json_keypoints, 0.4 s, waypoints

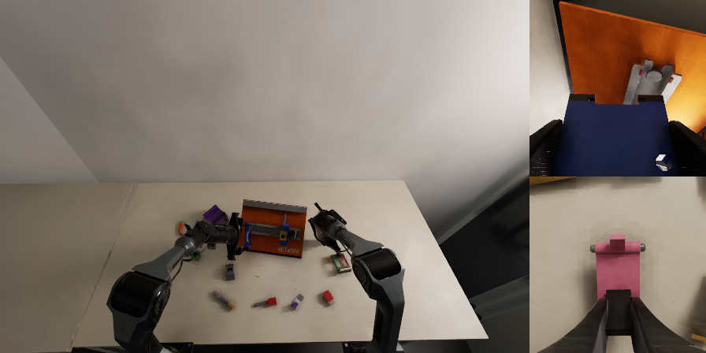R 399 -239 37, 16 -25 -95, -84 -54 0, 17. L 370 84 120, 34 -60 -73, 89 -4 45, 76. Camera -52 34 926, 67 -2 -74, -1 -100 2
{"right": {"points": [379.4, -208.7, 151.5, 414.5, -228.9, 37.0, 383.2, -249.2, 37.1]}, "left": {"points": [329.3, 156.1, 207.5, 412.5, 82.1, 141.9, 327.0, 86.1, 98.9]}}

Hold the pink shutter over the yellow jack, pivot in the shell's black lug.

{"right": {"points": [381.8, -208.2, 142.0, 409.6, -235.3, 28.0, 392.3, -245.3, 27.9]}, "left": {"points": [339.6, 206.9, 204.3, 418.7, 135.0, 143.1, 377.5, 140.9, 107.6]}}
